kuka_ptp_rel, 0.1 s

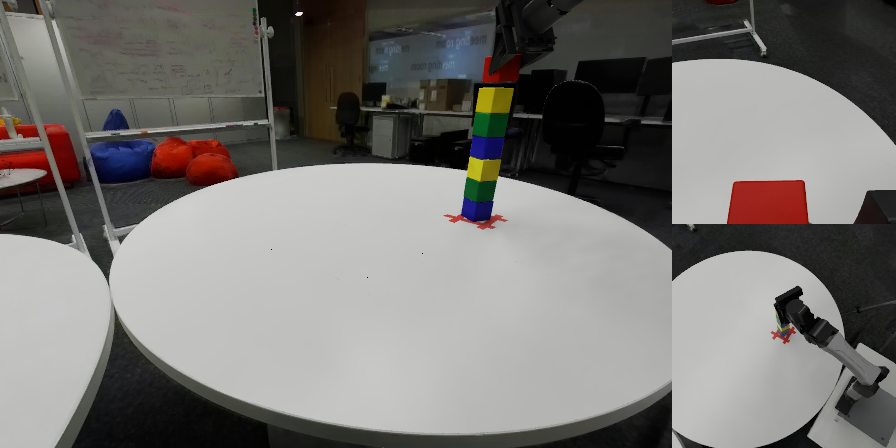R joints -6 102 114 -41 17 8, 480 -95 333, 80 -38 -46, -42 -91 2, 47. Camera 151 660 303, 69 -61 -39, -66 -75 -1

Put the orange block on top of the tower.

PTP_REL {A1 -0.03, A2 -0.19, A3 -0.98, A4 0.60, A5 -0.04, A6 -0.01}
GRIP(35.4)
